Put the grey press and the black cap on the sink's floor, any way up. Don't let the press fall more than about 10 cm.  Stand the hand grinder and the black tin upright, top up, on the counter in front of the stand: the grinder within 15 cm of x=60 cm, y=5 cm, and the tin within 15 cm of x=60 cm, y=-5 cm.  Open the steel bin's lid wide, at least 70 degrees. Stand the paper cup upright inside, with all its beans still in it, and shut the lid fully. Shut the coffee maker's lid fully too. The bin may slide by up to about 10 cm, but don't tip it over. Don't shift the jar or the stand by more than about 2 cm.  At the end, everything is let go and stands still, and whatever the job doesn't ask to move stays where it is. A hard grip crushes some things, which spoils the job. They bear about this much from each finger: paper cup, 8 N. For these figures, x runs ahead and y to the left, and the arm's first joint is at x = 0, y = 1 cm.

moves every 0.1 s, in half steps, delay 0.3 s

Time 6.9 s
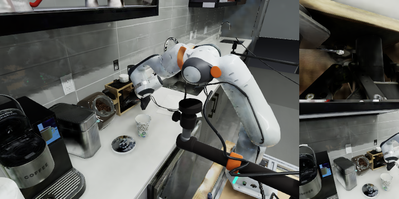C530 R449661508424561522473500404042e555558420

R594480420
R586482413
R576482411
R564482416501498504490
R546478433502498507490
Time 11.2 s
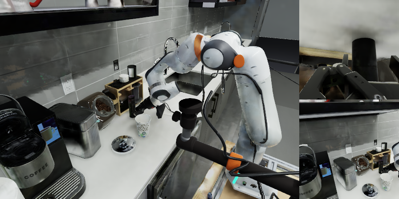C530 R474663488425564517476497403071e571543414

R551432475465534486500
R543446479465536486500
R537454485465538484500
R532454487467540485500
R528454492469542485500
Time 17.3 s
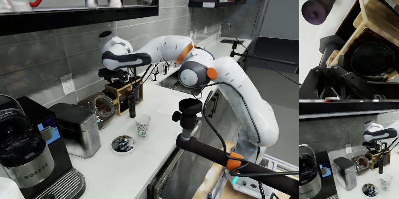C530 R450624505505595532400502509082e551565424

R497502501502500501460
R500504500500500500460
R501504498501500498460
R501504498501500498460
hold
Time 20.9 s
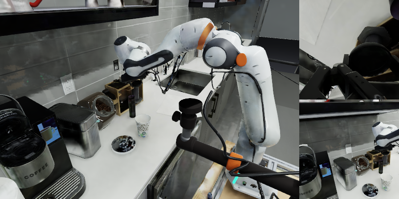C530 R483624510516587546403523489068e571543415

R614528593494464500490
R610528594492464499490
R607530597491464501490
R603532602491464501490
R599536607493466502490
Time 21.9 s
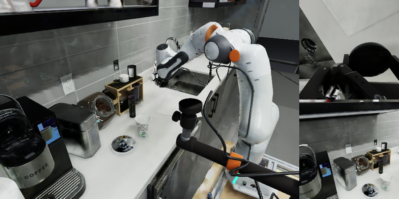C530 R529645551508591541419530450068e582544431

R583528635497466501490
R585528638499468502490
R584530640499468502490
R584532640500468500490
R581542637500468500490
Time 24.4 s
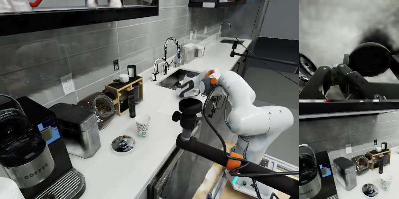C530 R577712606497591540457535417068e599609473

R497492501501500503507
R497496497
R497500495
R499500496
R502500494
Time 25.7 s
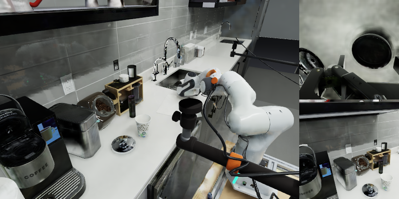C530 R577710608494590543456536418080e600609473

hold
hold
hold
R499456502499504502500
R499410502496506505500
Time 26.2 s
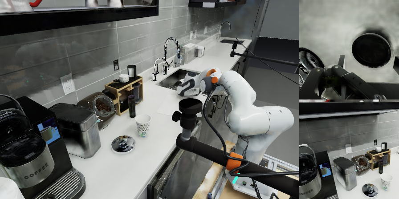C530 R577709608494590543456536418080e600608473

R497370501495508509500
R497348497492510512500
R496344486487512513500
R493348477487514515500
R479362457487516515500
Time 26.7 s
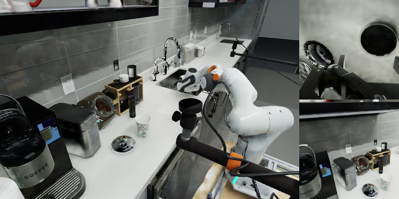C530 R577701610493589544455537419080e600603473

R465374440486516516500
R445404412486518516500
R429426390486518516500
R420452372488520517500
R414466366491520516500
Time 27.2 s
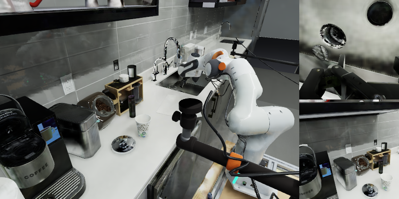C530 R573669608488590543446530421080e601581468

R413474363495520515500
R415476364495520515500
R416474367497520516500
R417470369497520516500
R416468373497520514500
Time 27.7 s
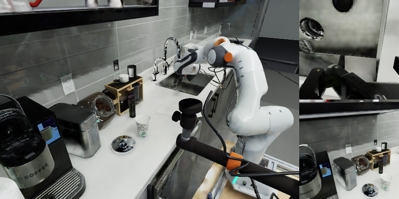C530 R557661589482590539437520425080e598562458

R415466375497518516500
R412464378497518516500
R413464382499520516500
R412464384499520516500
R410464386499520516500
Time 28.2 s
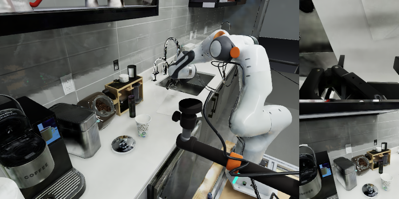C530 R540657565477589539429512431080e594549445

R411464388499518515500
R410462392499518515500
R408466396502512513500
R406468397504508514500
R400474401504498512500
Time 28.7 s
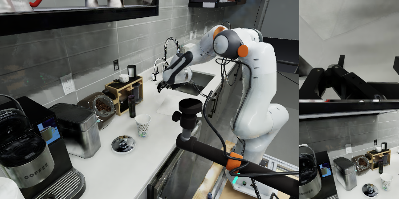C530 R523653542472588539422503438080e591541432

R398480403507490511500
R391486409510478508500
R386492411513468506500
R413494444511476506500
R443492475508484503500
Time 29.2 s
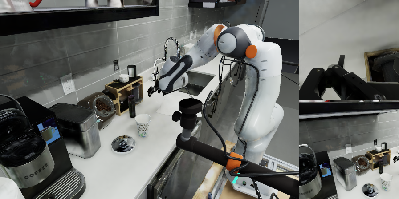C530 R505650521466585540422498437080e589537422

R470490503506492500500
R480488516504494499500
R480488516504496499500
R480488516
R480488516
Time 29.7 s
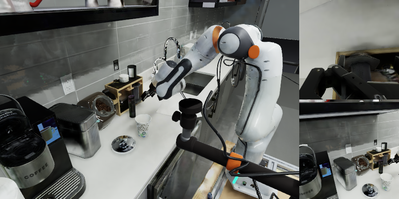C530 R495651509460583539429499429080e587537420

R482492515
R488498511
R491506508
R495510503
R497510501
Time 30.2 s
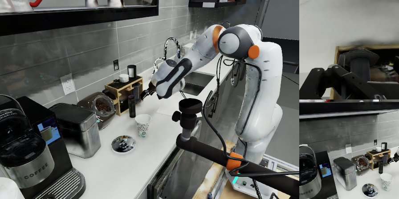C530 R494648511459582540431501427080e587537420

R498508499
hold
hold
hold
R501498496
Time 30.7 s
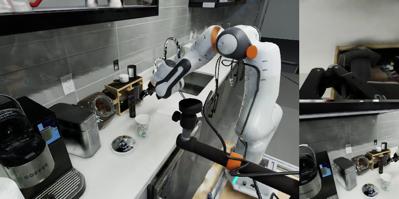C530 R493649512459582540431500428080e586538421

R503498497
R503498497
R503498499
R503498499
R503498499
R503498499
R484508516511500512500
R466518533520500522500
R447530550530500531500
R437548557531500534500
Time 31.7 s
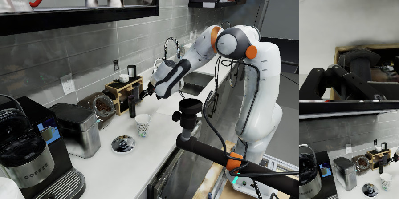C530 R492649512459582540431500428080e585538422

R447544546523500525500
R445536551517502518500
R446520554515502513500
R448506554513502513500
R453502552509502509500
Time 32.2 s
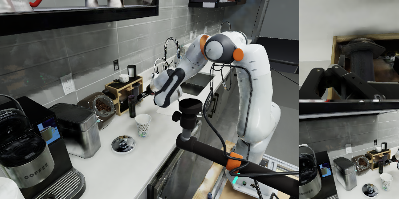C530 R486654518448570550431500428080e578545428

R460504546506502508500
R466506539504502508500
R472508535504502506500
R478510528
R481510525
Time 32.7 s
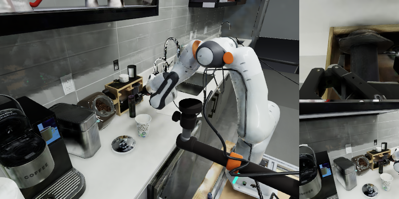C530 R478655525446565553431501428080e572551433

R482508523
R482508523
R484508522
R488510517
R493510515
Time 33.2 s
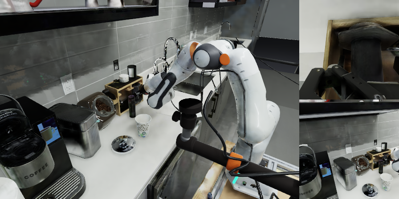C530 R475655528445564553431501428080e570554435

R494512511
R497512509
R497510508
R497510508
R497508508499502502460
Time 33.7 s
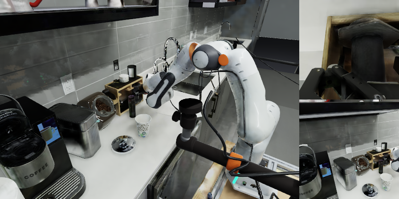C530 R473654530444564554431501428080e569555435

R500506506499502502460
R501504504499502502460
R501500503499502502460
R500498500500500500460
R500496500500500500460
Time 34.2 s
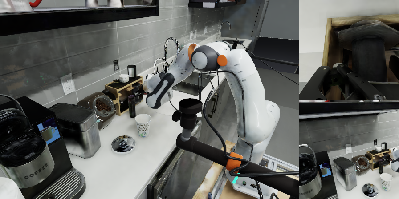C530 R473656530445564554431500428069e569556436

R501496498500500500460
R501496498500500500460
hold
hold
hold
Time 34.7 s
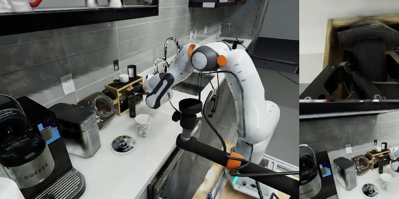C530 R473656531445564554430499429052e569556436

hold
hold
hold
hold
hold
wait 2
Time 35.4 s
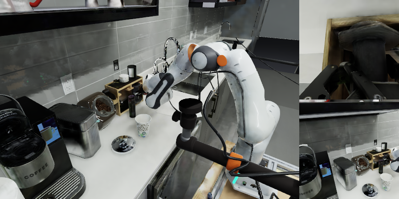C530 R473656531445564554430500429052e569556436

hold
R508488494
R514478490
R534474475
R554476459
R579482440
R594486426
R607486420
R614486418
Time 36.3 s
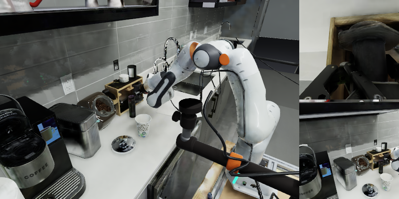C530 R476654529445564554429500429052e571553435

R624486457497504497490
R632486497494510492490
R632484542491516491490
R628486570487520487490
R623488585484524486490
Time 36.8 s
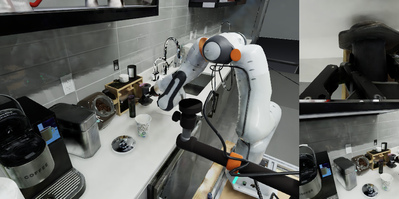C530 R494654521448565555428500431052e579545430

R619490592484526486490
R611490596484526486490
R606490601485526487490
R604492604485526487490
R602494606485526487490
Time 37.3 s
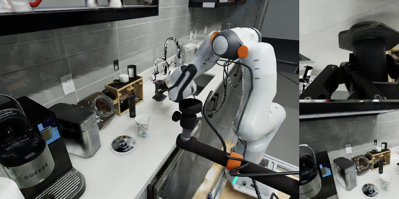C530 R519653535462574556419503441052e589541430

R603496608485526487490
R602500612485526487490
R602506616486526485490
R603510621486526485490
R604514625487526483490
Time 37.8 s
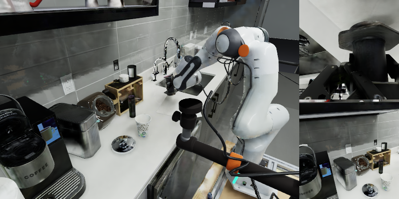C530 R541651553478582553411506454052e595541433

R604514630487526483490
R606514632487526483490
R607514633489528484490
R609516635489528484490
R611520636489528482490
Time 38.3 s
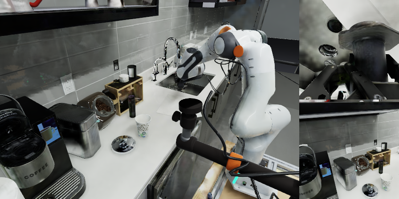C530 R560650568493588547407511466052e597544439

R607540633489526484490
R604558632490524486490
R589594618492520491490
R578620606493514496490
R561646588496508501490
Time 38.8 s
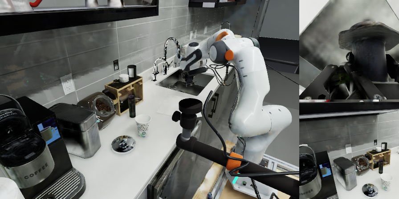C530 R582650587508592539404517479052e597555451

R547660573497502503490
R535660558498500506490
R529656552500498506490
R518626546503498505490
R509602541507498504490
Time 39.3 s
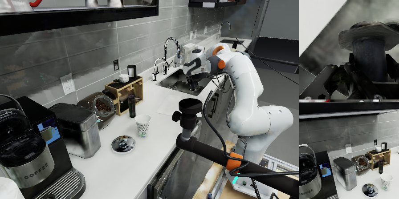C530 R598672601512594531403518485052e601577467

R501578536508500503490
R496566530508500501490
R496546526506500500490
R496530524506500500490
R499520521506500500490
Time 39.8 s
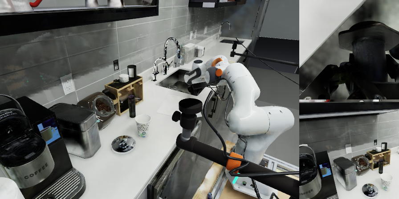C530 R601692604509595529402514484052e604593472

R500514519506500500490
R501512515
R502514513
R501514511504500499528
R501512509504500499528
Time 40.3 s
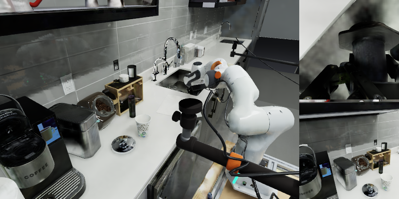C530 R601695606509595530402514484052e604598473

R500508506503500499528
R501504503501500498522
R503502499501500498513
R503502497499500497505
R502502494
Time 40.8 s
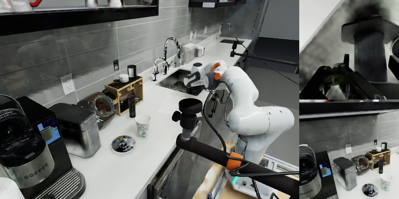C530 R601697608508594532402514484071e604600473

R502502494
R502502494
R502502494
R502502494
R502502494
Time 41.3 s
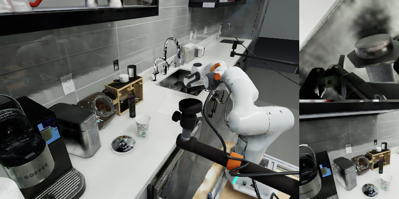C530 R601697608508594533402514484080e604601474

R501500496
R501500496
R501498496
R501498496
R501500496
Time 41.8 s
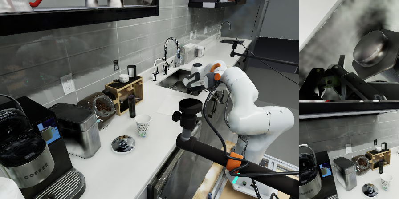C530 R601697608509594533402515484080e604601474

R501500496
hold
hold
hold
hold
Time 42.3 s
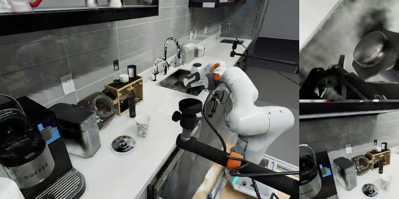C530 R601697608509594532403515484080e604601474

hold
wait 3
R492454487501502498500
R485412476501504496500
R472374463502504494500
R461352451502502494500
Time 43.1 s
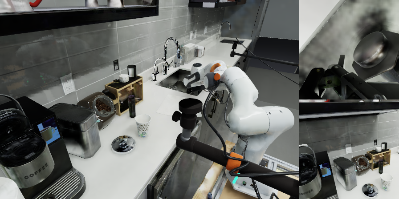C530 R601697608510594532402515484080e604599473

R446358434503500497500
R439372418501498498500
R423396407502494501500
R410412403503490503500
R399424403507488504500
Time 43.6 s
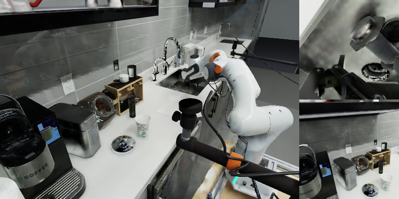C530 R594676605513593535403519486080e599583468

R394432406508486507500
R392434407508486507500
R393432411510484508500
R392430413510484508500
R391428415512484508500
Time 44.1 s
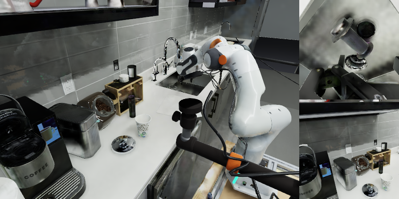C530 R576659591510592537403518481080e594563457

R389428416512484508500
R386428418511484510500
R386428420511484510500
R385426422511484510500
R386426424511484510500
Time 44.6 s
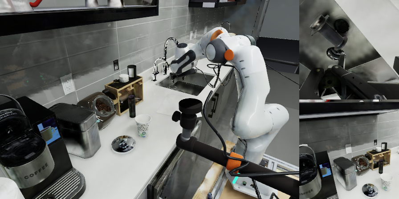C530 R556648576504591541405516474080e590550444

R386426426511484510500
R385426428511482510500
R383428427511482510500
R383428427511482510500
R383428427511482510500
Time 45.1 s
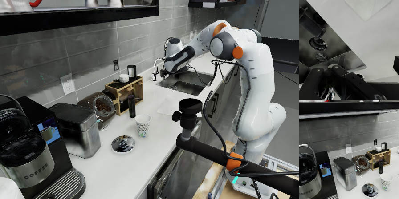C530 R535635562497589545407514467080e589542433

R386428426509482511500
R386428424508482513500
R389428421508480513500
R390428419506480515500
R391428417505478516500
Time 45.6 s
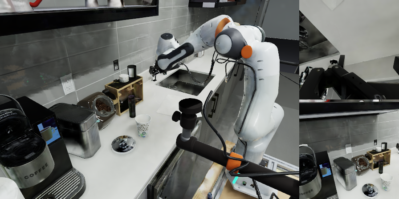C530 R513623548488587549410511458080e589538425

R391430415504478518500
R391430411502476520500
R389432408501474522500
R418450435501478517500
R451468465502484513500
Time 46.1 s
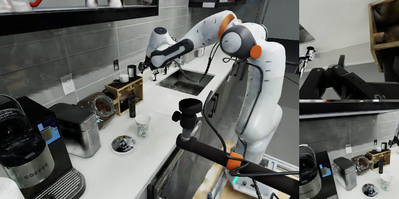C530 R494611533476584549415507448080e590535418

R476482490503490509500
R487490502502492507500
R489490503502492507500
R488488504502492507500
R491490503503494505500
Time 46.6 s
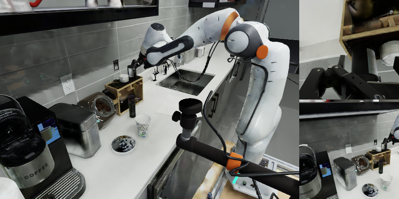C530 R483605523468582547418502442080e590534415

R493494502
R494498498
R496500499
hold
hold
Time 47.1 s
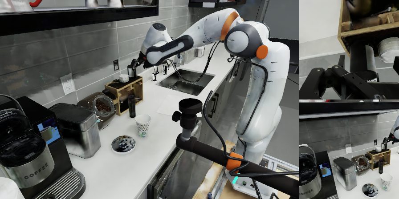C530 R482604523465581547420500440080e591534415

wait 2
R485516520
R467530542
R466532544
R453530558
R449522565
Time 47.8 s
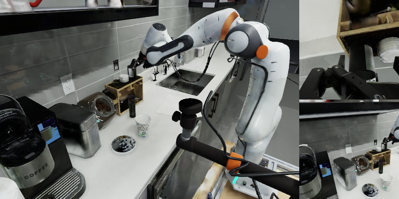C530 R482604523464581547420500439080e591534415

R447514564
R450510561
R454508554
R461506548
R467504542
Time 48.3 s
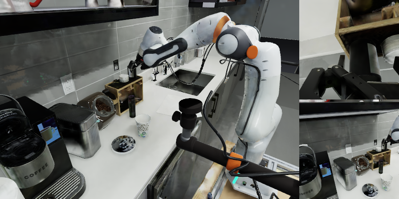C530 R477608530464581546420499440080e585538421

R473504535
R477506530
R478506528
R478506527
R479506525
